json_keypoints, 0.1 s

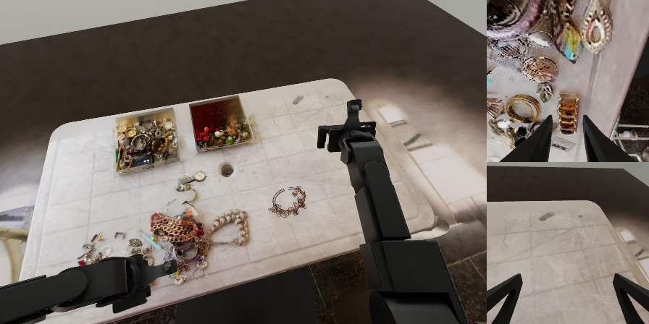R 616 -271 150, 86 -9 -50, -2 -99 15, 99. L 229 270 21, -1 1 -100, -96 -29 0, 32. Base. Camera 217 27 650, 50 -2 -87, -2 -100 1
{"right": {"points": [512.5, -259.3, 209.9, 617.2, -211.6, 141.3, 614.5, -329.4, 158.5]}, "left": {"points": [229.6, 269.1, 141.3, 204.0, 262.5, 21.4, 253.8, 277.4, 21.2]}, "base": [0.0, 0.0, 0.000]}

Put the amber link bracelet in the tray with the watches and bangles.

{"right": {"points": [512.5, -259.3, 209.9, 617.2, -211.5, 141.3, 614.5, -329.3, 158.5]}, "left": {"points": [229.5, 268.2, 137.7, 203.6, 261.3, 17.8, 254.1, 276.3, 17.6]}}
